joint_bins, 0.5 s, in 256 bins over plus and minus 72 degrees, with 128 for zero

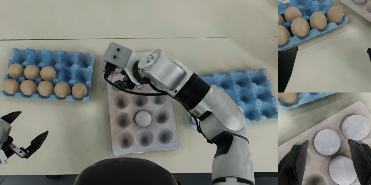R joints -88 -22 51 25 44 62 31, 350 48 77, 22 54 -81, 92 -39 -2, 47. L joints 20 127 -56 -18 -96 -68 -27, 213 254 101, 73 -48 -47, -54 -84 1, 81. Camera 65 -3 725, 35 0 -94, 1 -100 0

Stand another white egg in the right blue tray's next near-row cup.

134 132 131 133 125 119 126 142 128 128 128 128 128 128 128 255
